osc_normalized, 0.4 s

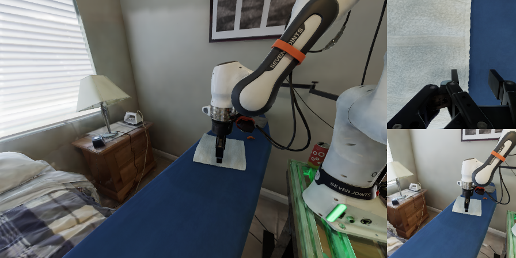R 376 37 33, -1 2 -100, -23 97 2, 43. Camera 250 505 388, 42 -80 -43, -89 -46 -1

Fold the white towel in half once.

[0.000, 0.000, 0.001, 0.000, 0.000, 0.000, 0.00]
